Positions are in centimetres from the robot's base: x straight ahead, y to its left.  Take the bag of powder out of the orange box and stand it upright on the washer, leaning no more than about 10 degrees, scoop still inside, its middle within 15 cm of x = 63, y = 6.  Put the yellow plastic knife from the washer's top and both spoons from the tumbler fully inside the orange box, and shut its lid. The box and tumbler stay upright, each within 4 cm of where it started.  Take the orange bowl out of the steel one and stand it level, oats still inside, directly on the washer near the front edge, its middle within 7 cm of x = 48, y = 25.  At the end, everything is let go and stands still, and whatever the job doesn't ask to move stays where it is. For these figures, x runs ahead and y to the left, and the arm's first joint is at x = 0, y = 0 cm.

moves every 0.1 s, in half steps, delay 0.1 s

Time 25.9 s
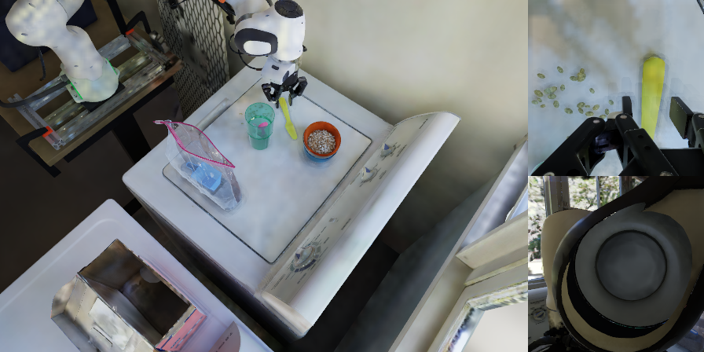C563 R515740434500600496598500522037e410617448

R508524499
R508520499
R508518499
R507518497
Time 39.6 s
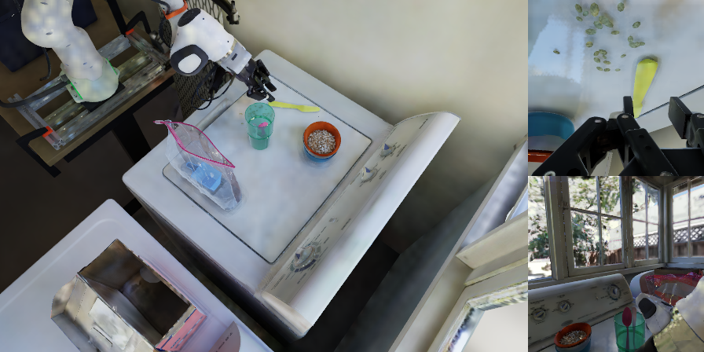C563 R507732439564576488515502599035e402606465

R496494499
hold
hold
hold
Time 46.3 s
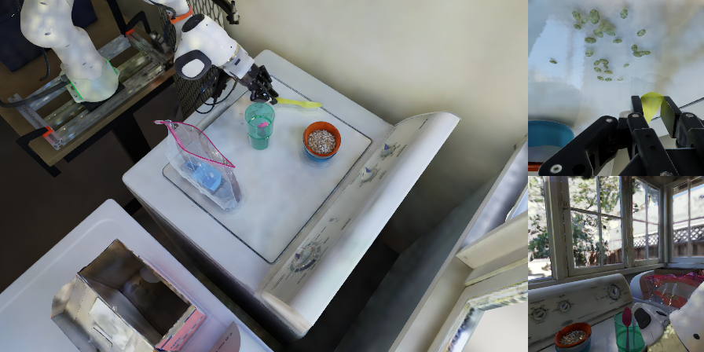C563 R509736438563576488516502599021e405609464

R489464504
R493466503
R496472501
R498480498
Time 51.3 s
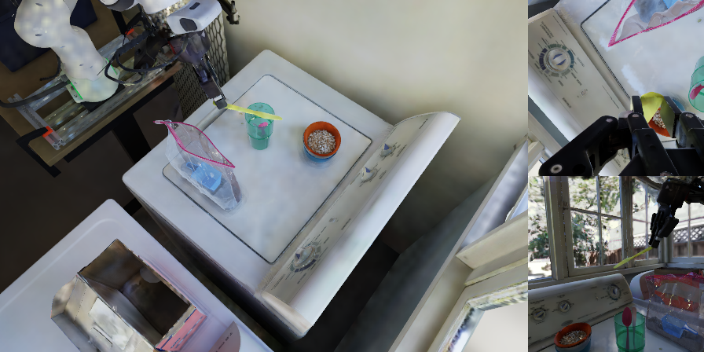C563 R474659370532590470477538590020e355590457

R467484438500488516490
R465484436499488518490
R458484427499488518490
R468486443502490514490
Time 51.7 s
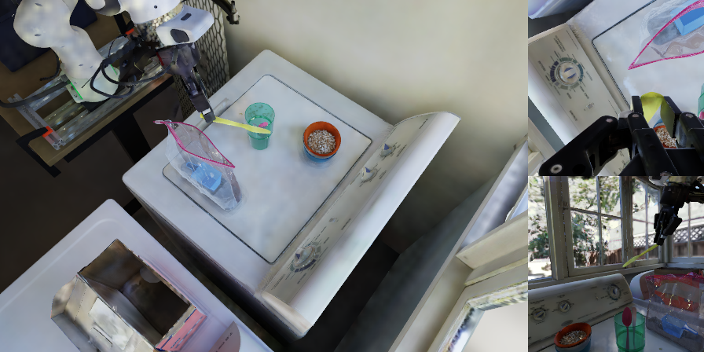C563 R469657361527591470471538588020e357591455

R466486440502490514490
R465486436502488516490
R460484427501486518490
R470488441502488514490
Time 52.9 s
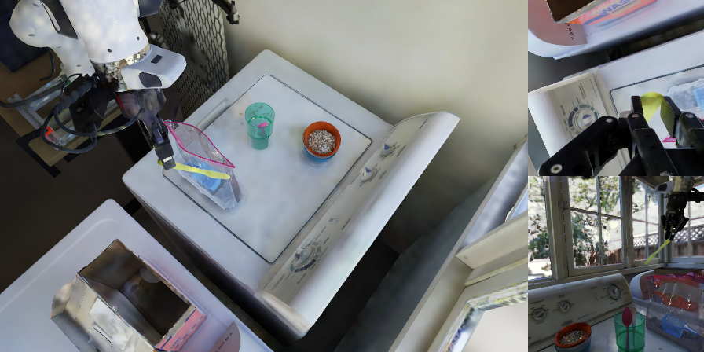C563 R450651330511594466452535581020e372594448

R467490438502488514490
R467488434500488514490
R461486425500486516490
R470490441500488512490
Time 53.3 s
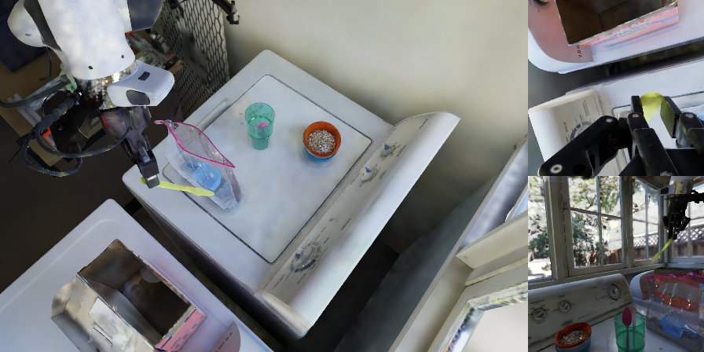C563 R445650319506593464446533578020e377597444

R467492438500488512490
R465492434500488514490
R458490427500486514490
R468492441501490510490
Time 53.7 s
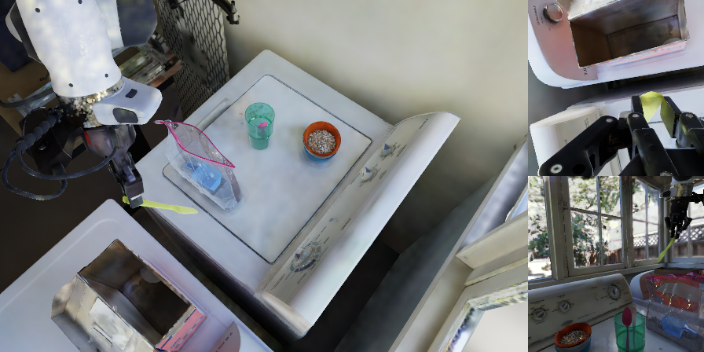C563 R438648309501592462440531574020e381600440

R467492438500488512490
R465492434500488512490
R461490425500486514490
R470494441501488510490
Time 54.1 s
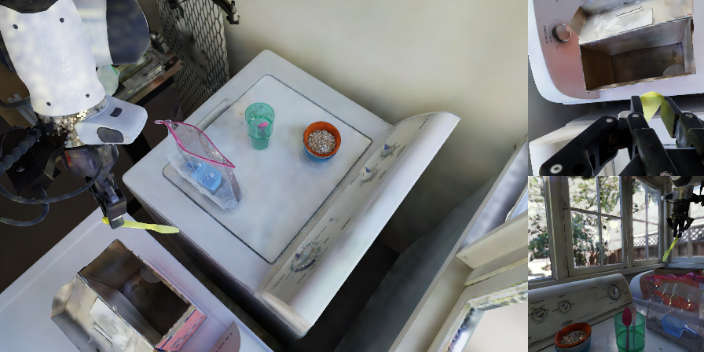C563 R432646299497591459435529570020e384604434

R469496439501488510490
R469496435501486510490
R462492428500486512490
R470496441501488508490
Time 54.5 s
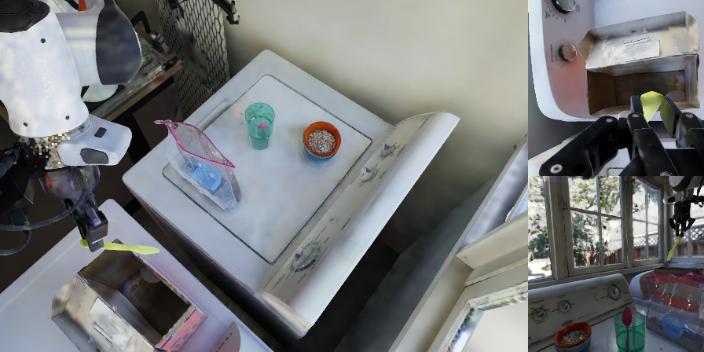C563 R426645289493589455430527566020e386609428

R471504437501488508490
R472512433501486510490
R467516424500486512490
R483544441501488508490
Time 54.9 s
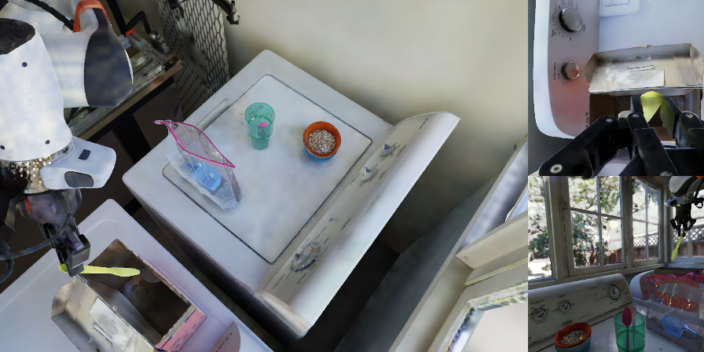C563 R421645279489587452425524562020e387614421

R502572462503490505490
R517586480504492501490
R529592494502494498490
R528596504503496496490
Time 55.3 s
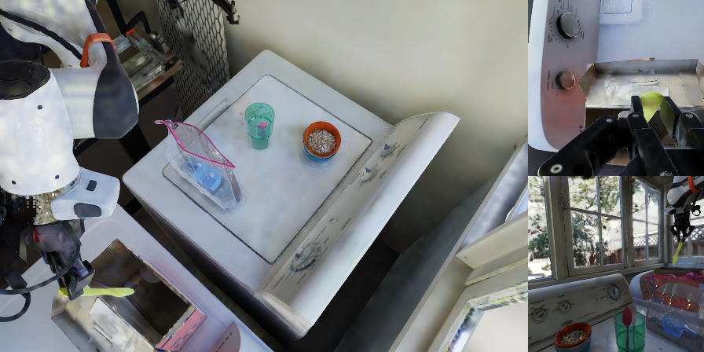C563 R423657275487587452422521559020e389618418

R526594514503498494490
R525596520503500494490
R523598524
R521598523
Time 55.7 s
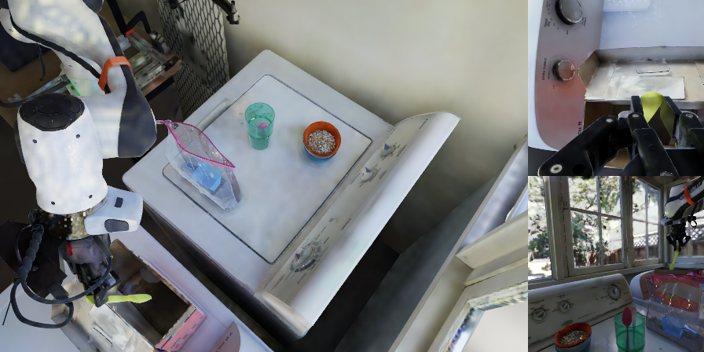C563 R427668275489587452422522558020e391620418

R517600519
R514602514
R508592511
R505594507
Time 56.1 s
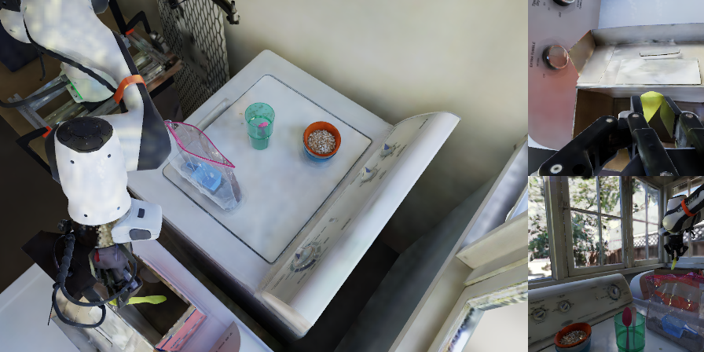C563 R430683276489587452422522558020e393621418

R505592505
R503580505
R502572502
R500562502
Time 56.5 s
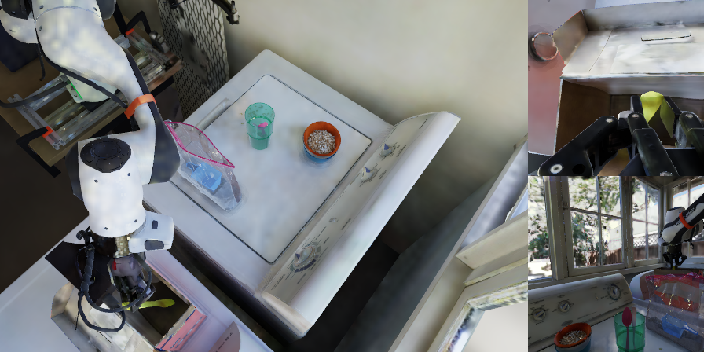C563 R432696275489587452421522558020e396625417

R498554502
R496540501
R496534501
R496530501
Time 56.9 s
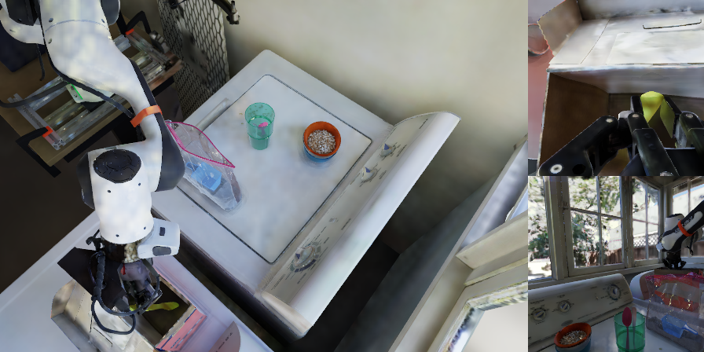C563 R433701275489587452421522558020e397627416

R495528503
R495530503
R496530501
R496530501
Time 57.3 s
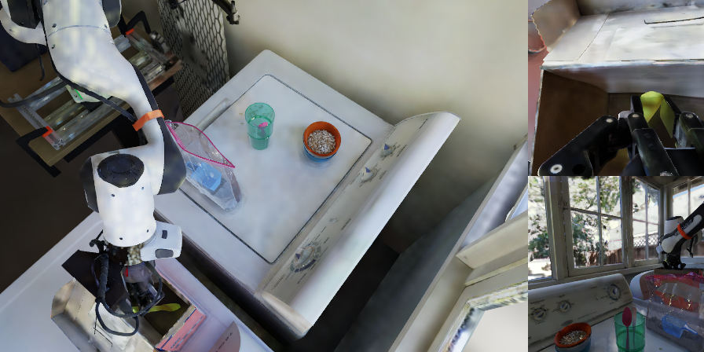C563 R433704275489587452421522558020e397628415

R495524503
R495520503
R495516503
R493512503503502496514
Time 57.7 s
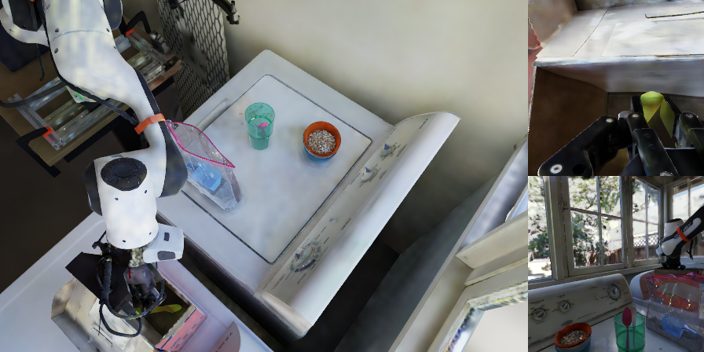C563 R433706275489587452421522558020e397629415

R493510503503502496513
R493510503503502496513
R493510503503502496507
R493510503
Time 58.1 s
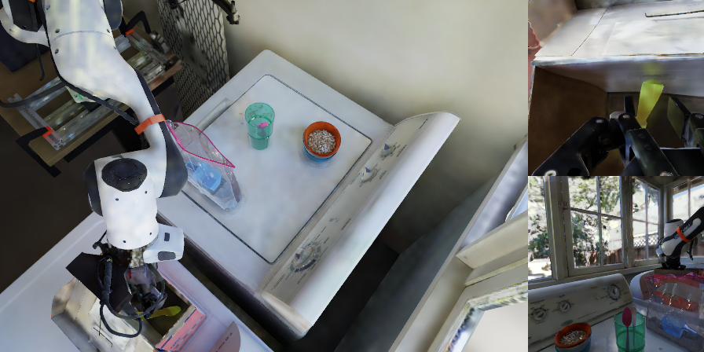C563 R433706275489587452421522558033e397629414

R493506503
R495502503
R497498506
R501496506
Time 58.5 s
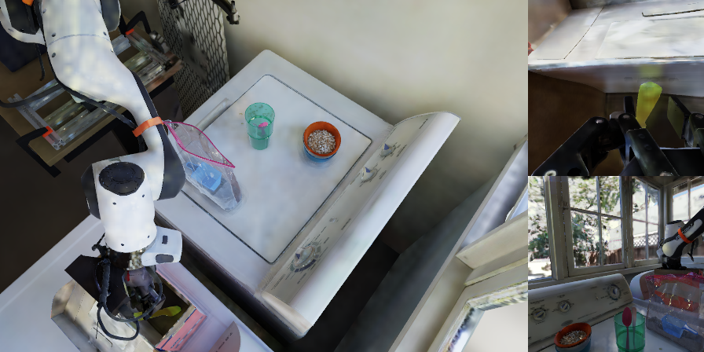C563 R432708274489587453422522559034e396629413

R501494506
R499496506
R497498506
R495502505
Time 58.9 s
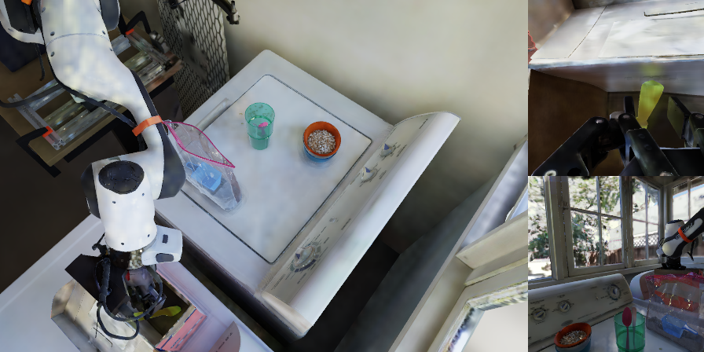C563 R433707274490587453422523559034e396629414

R497502506
R497502504
hold
hold
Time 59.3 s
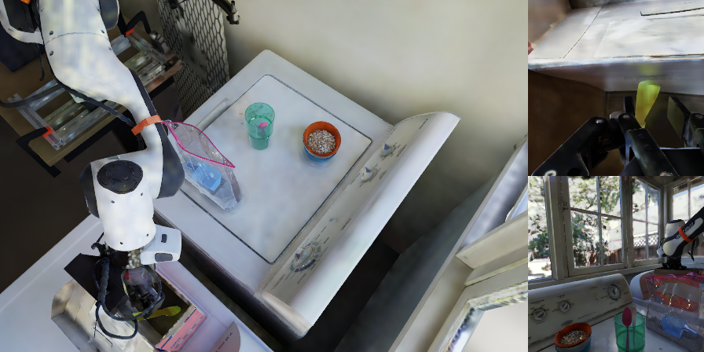C563 R432707275490588453422522559034e396628414

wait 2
R501472510
R499444518
R497406532
R496378544
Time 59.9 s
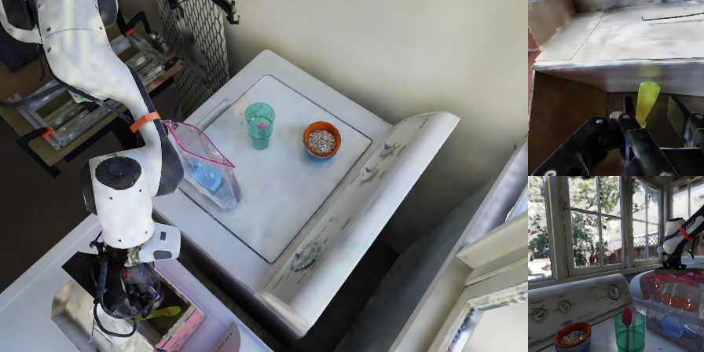C563 R433702275490587452422523558034e394625416

R505370561504504499500
R515374575506508499500
R534420584510512498500
R548462582511516496500
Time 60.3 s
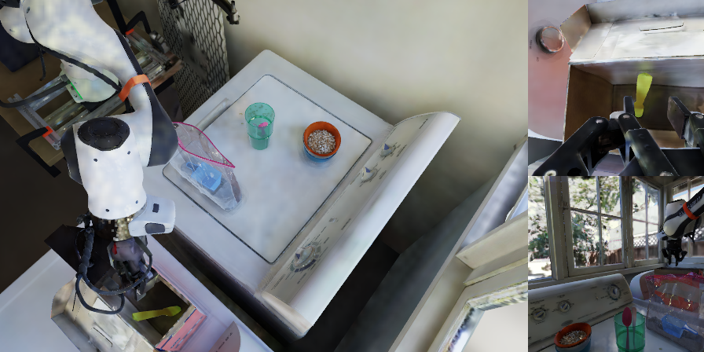C563 R437681286491589455424523561034e392616422

R557498577513518496500
R560516570511518496500
R563522564511518496500
R566520562511518494500
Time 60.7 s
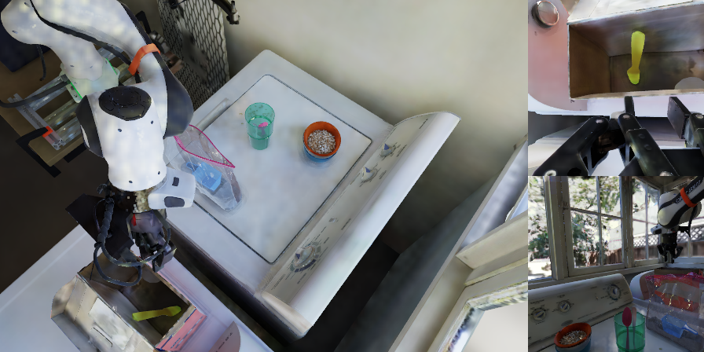C563 R446682296490591460429522567034e393614426

R544512543509514495500
R546508541509516495500
R552508544509516495500
R565508552511518494500
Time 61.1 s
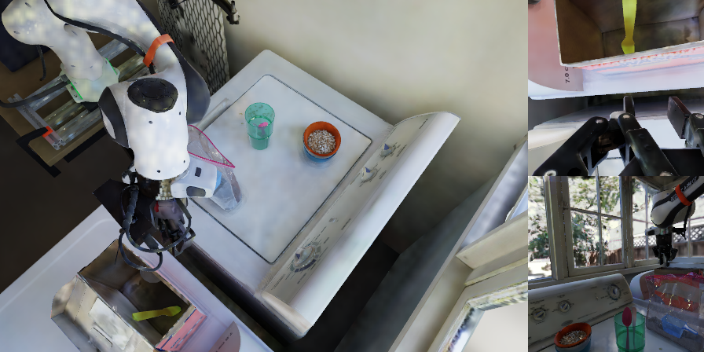C563 R452684304490593465434520573034e395614428

R555504538507514493500
R561504539509516493500
R565508542511518492500
R576510550514520490500
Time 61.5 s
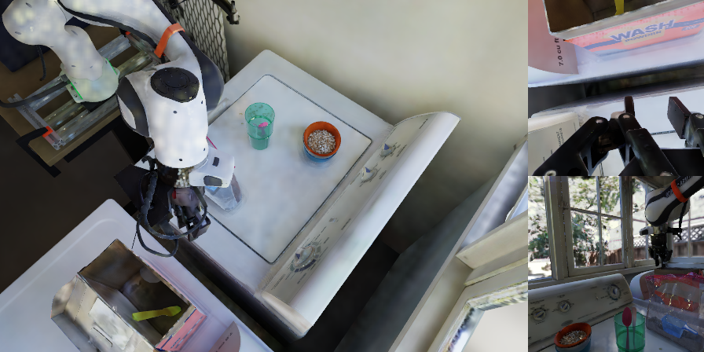C563 R460685312490595470440519578034e397614430

R564510534511516492500
R568512534512518490500
R573514537514522488500
R582514547516524486500
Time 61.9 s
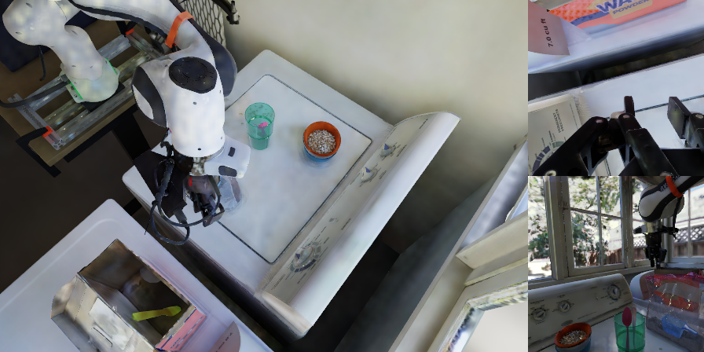C563 R469685322492597477449516585034e399615430

R568512532512518490500
R572512533514520490500
R575516539516522488500
R586518547518526487500
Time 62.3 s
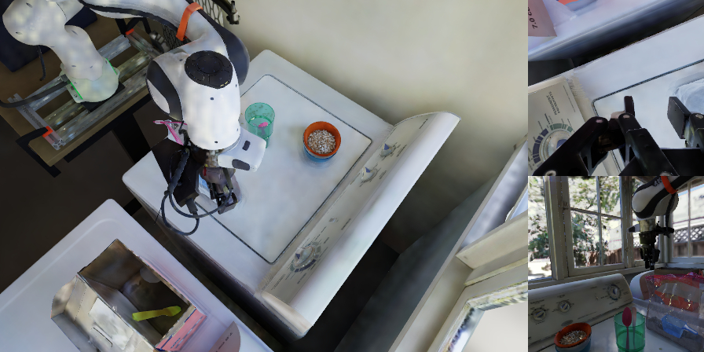C563 R476686328494598483457513589034e401617430

R570516531514518490500
R570522533514518490500
R573528537514520490500
R584534547516524488500
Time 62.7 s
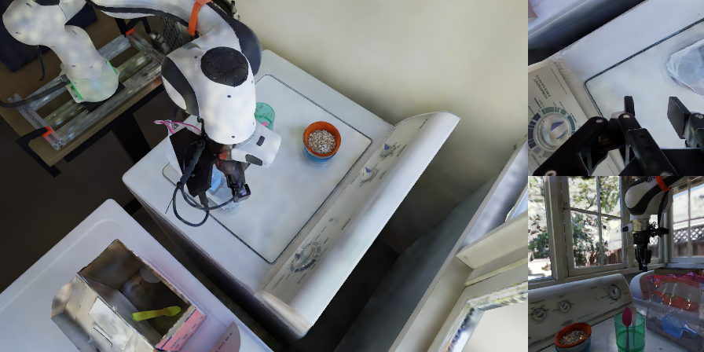C563 R485688336498600490468508594034e404620429

R568528534514518490500
R569532537514518490500
R571538539514518490500
R580544548516520488500
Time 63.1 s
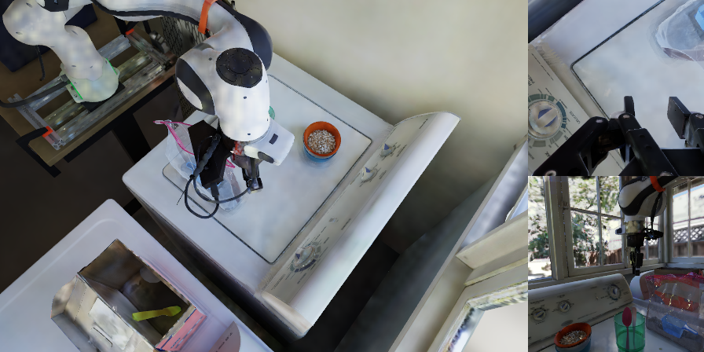C563 R492691342501600495476505597034e406623429

R563538536513516492500
R567540536513516492500
R571542539514518490500
R578548546516520488500
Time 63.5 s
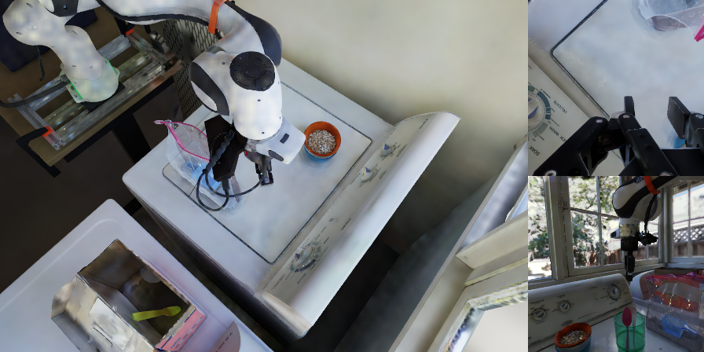C563 R500695350505600501484500599034e408625429

R564540534512516490500
R568542532510516489500
R576544534510518487500
R585548543512520486500
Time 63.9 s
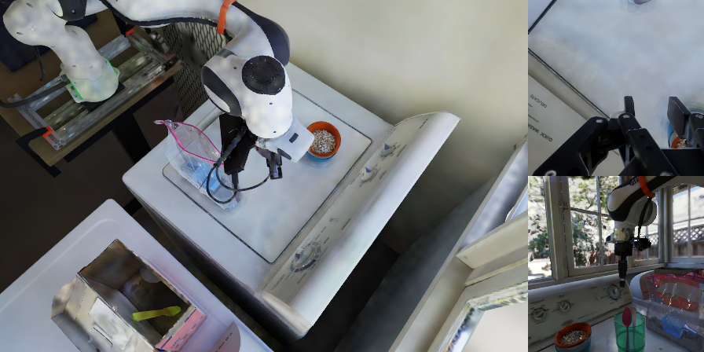C563 R508700358509599507493493600034e410628430

R569542528510516489500
R570544531510516489500
R574546533512518488500
R583550541515522484500
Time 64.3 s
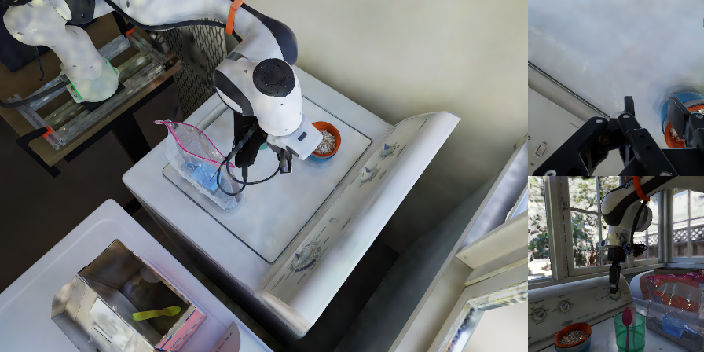C563 R515704364512599511500489599034e412630431

R569542526510516487500
R569544528510518487500
R569542528510518487500
R568542530512518488500
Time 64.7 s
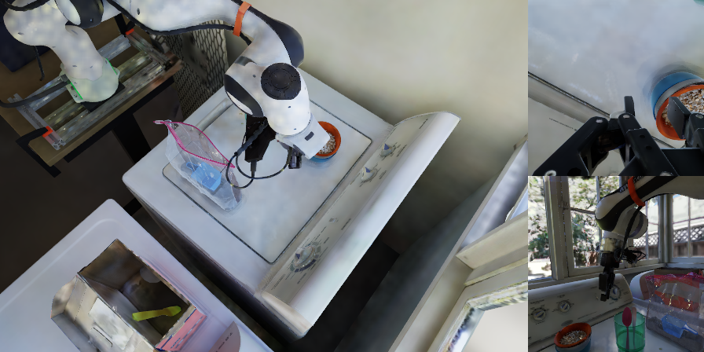C563 R523709371518597515507484598034e414632431

R565542528510516489500
R550534516507512491500
R545530509507512491500
R542526506507510491500
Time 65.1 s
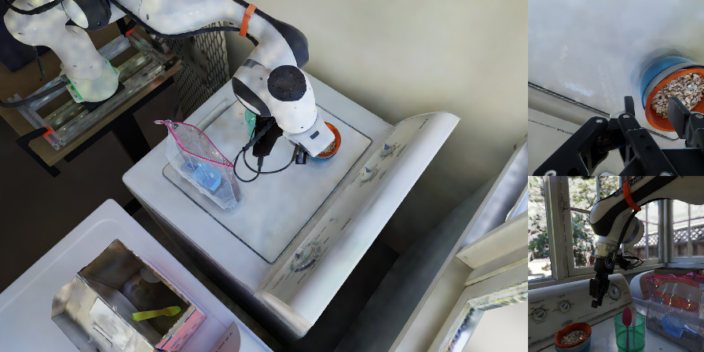C563 R528713376521596518512480597034e415634432

R542526504505510491500
R540526504505510493500
R538526504505508493500
R536524503505508493500
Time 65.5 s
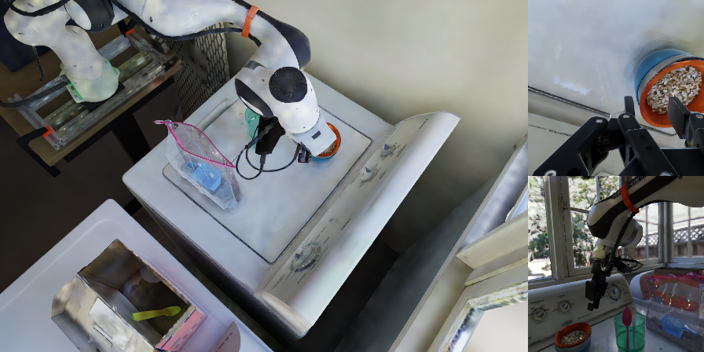C563 R531714378523595519515477596034e416635432

R536524501503508492500
R536524499503508492500
R533522497503506492500
R527520494503504494500
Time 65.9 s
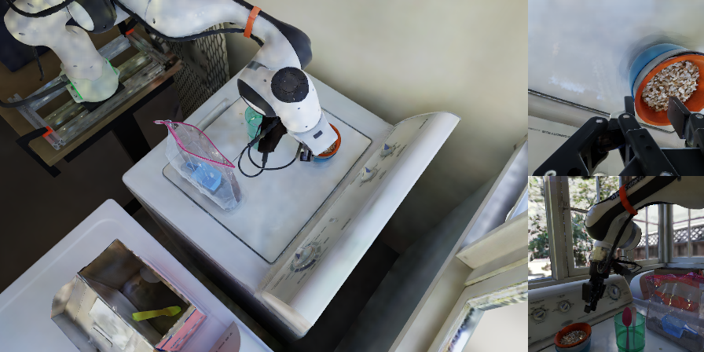C563 R533715380525595519517476596034e417635432

R524518491503504494500
R522516489503504494500
R522516489503504494500
R522516489503504494500
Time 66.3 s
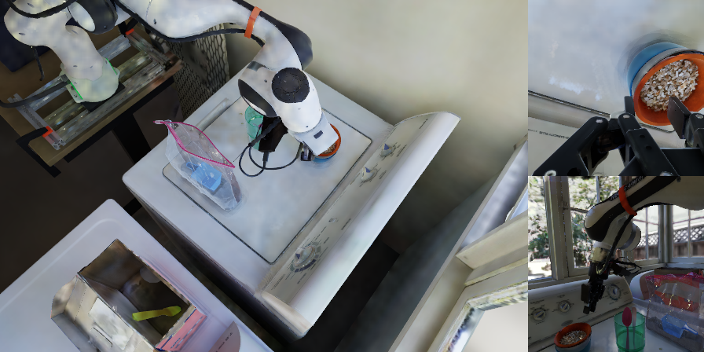C563 R534716381525595520517475595034e417636432

R518514487
R514508486
R508502489
R505496493
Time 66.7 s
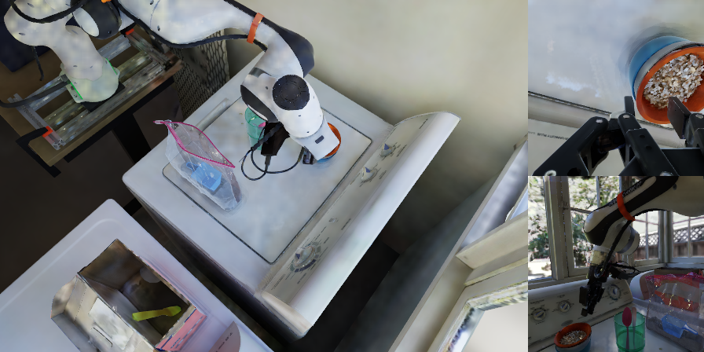C563 R536718379527594521519474595034e418639432

R500494498
R498494502
R495498503
R493500505
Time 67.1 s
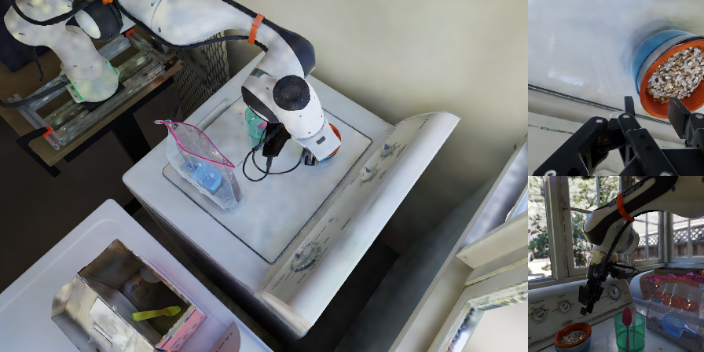C563 R537717378528594520518474595034e419640431

R493500505
R493500505
R493500505
R493500505
R493500505
R499518508
R505536509
R510548512
R517554511
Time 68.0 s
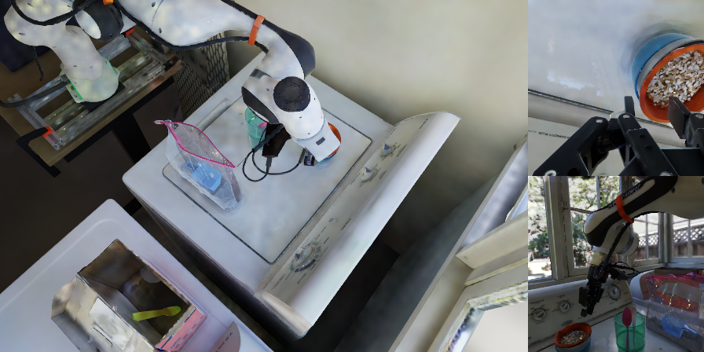C563 R536720380526594521518474595034e419641431

R519550507
R524544504
R524528500
R523516497497500495500
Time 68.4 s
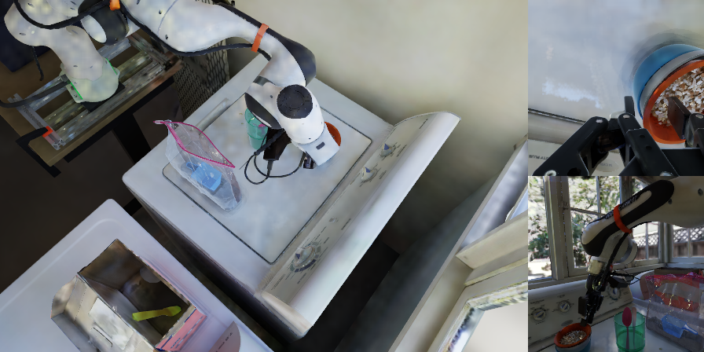C563 R536728381525595521519474595034e420644432

R523504495497500493466
R521500495497500493466
R521500493497500493469
R521500495497500493479
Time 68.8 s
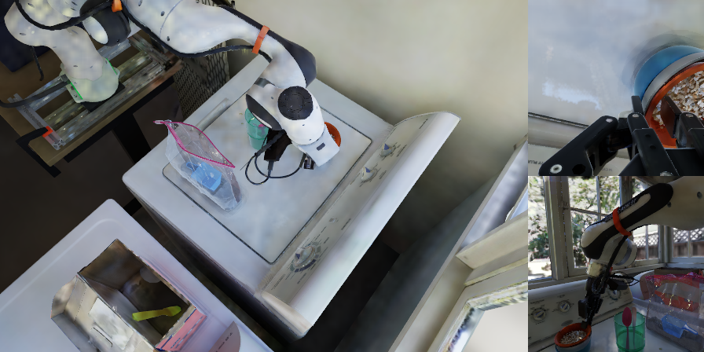C563 R537728381525595521519474595015e421644432

R517502494499500496485
R511504496498500498485
R507506495500500498486
R503506494
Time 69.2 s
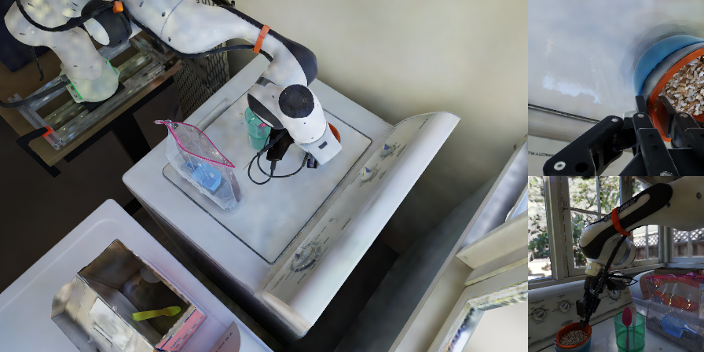C563 R539727381527594520518475595013e421645432

R499506496
R499506496
R496506497
R496478497
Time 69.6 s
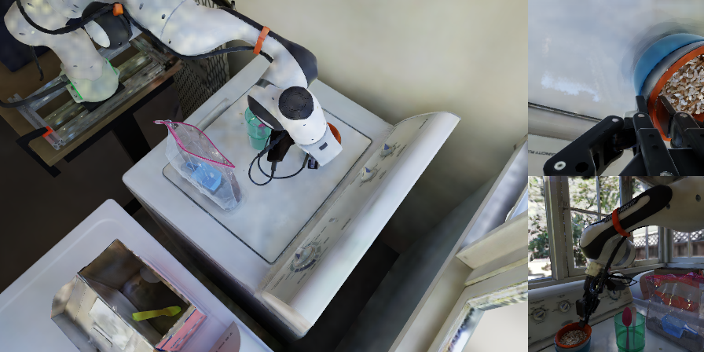C563 R539727381528594521518474595013e421646431

R496450497
R496422497
R494400501
R489414506
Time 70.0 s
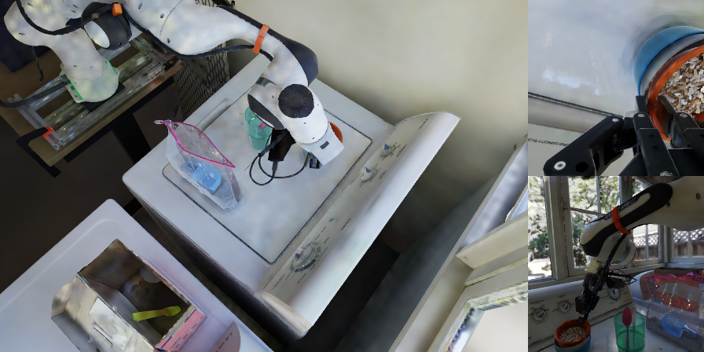C563 R541722380530593520517474595012e421646431

R482436510501500506490
R480458509501500508490
R478472511501500508490
R478476511501502508490
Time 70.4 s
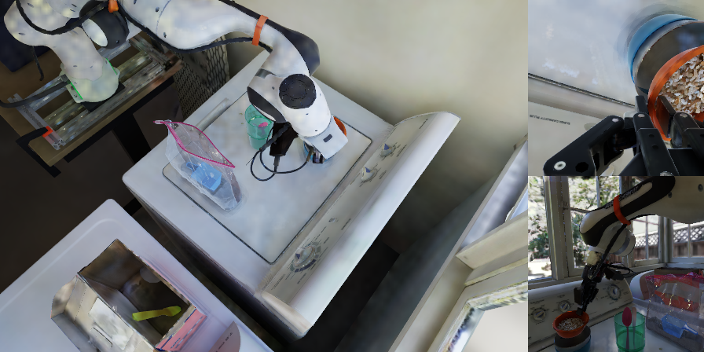C563 R541717379530593519517475595012e420644431

R480476511501502508490
R482476510501500506490
R486480510
R491488507
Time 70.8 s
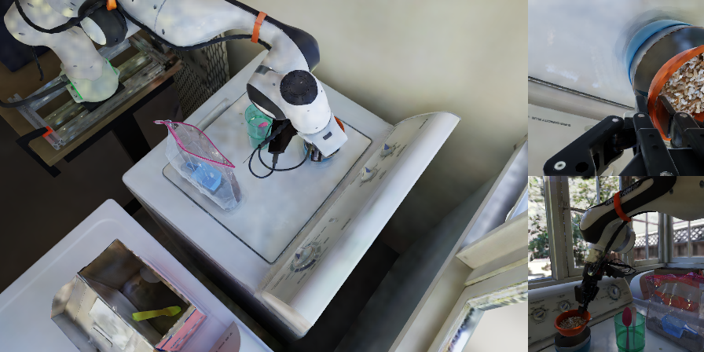C563 R540714380528594520518475595012e420643431

R495498505
R495506503
R497508504
R500506502
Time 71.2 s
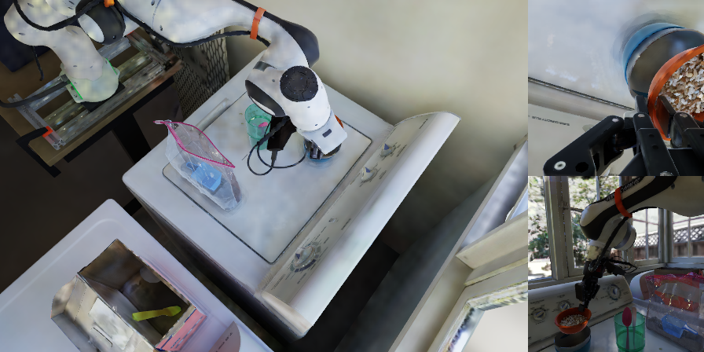C563 R539714381527594520518474595012e419642431

hold
R504498499
R505498497
R505498497
